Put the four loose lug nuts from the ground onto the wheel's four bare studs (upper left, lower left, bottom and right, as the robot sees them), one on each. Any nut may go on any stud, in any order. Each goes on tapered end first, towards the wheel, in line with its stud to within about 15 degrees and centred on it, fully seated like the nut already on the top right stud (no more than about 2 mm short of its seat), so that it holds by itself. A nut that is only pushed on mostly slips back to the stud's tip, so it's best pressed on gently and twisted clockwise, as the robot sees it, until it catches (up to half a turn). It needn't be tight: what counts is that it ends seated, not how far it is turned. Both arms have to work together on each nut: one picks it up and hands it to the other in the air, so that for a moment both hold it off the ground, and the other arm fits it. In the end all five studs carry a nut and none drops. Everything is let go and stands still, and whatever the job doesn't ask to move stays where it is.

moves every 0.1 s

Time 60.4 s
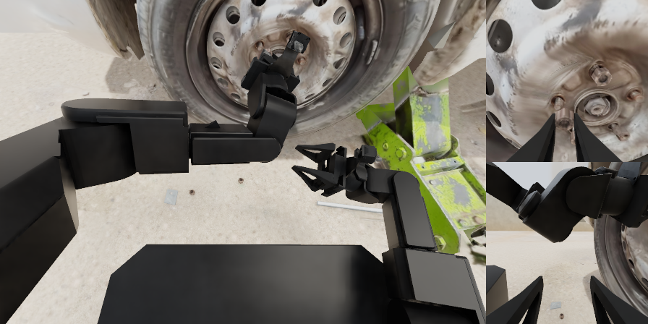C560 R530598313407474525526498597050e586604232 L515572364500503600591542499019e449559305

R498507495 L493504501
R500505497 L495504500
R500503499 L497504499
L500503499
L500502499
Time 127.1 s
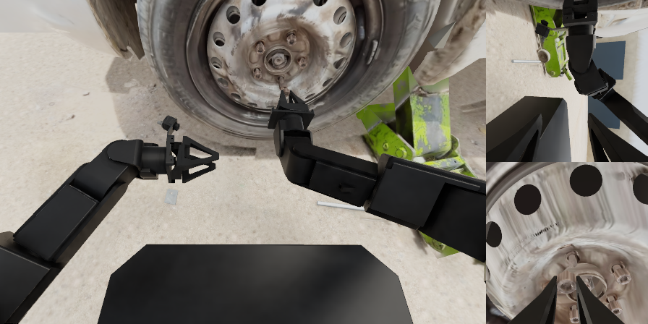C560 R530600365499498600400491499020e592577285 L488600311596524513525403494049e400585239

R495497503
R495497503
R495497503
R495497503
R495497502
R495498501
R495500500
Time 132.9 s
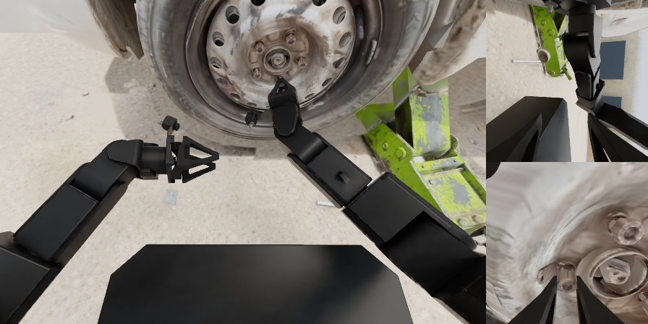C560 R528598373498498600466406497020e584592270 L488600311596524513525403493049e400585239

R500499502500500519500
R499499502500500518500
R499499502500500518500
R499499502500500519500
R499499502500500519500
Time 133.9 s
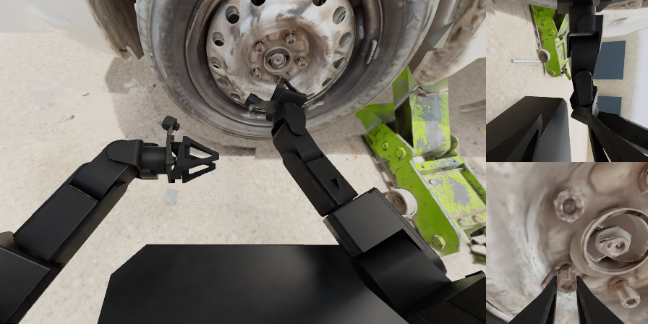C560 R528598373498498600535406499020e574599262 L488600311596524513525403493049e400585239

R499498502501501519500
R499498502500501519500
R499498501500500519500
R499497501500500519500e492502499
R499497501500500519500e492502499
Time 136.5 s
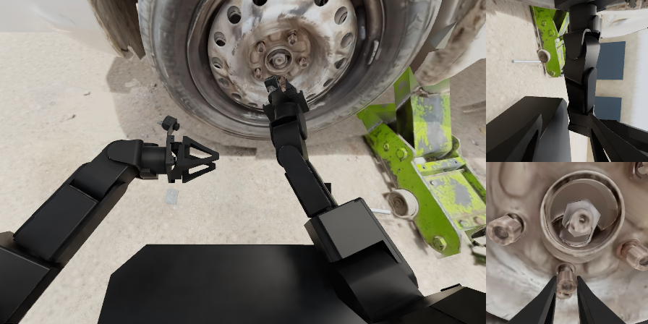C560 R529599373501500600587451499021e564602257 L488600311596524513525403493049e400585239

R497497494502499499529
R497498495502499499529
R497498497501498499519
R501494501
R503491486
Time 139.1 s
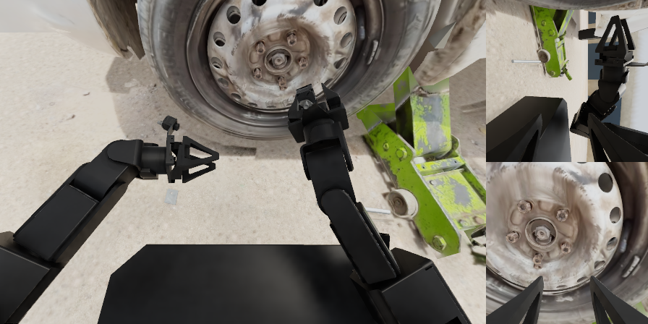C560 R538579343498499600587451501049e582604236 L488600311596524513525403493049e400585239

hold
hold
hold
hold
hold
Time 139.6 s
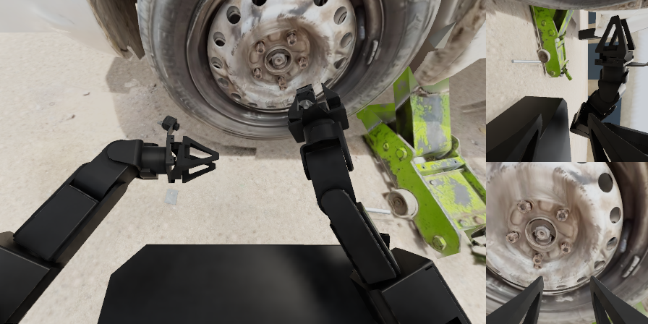C560 R538579343498499600587451501049e582604236 L488600311596524513525403493049e400585239

done
